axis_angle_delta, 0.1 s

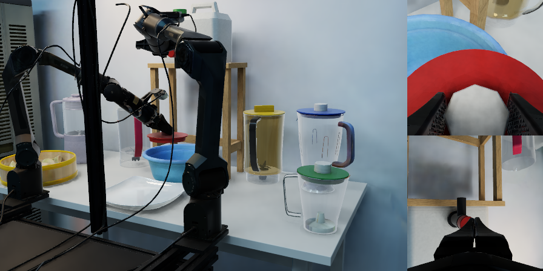R 307 10 436, 87 35 -35, -37 93 1, 0. L 304 1 192, 60 -51 -62, -64 -77 2, 41. Camera -817 -725 421, 87 46 -18, 47 -88 -1

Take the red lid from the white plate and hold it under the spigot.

right position: 0.7 0.0 0.1; rotation: -0.82 -0.55 -0.16 0.3
left position: 3.2 0.8 1.4; rotation: 0.03 -0.01 1.00 5.5; gripper: 0.0
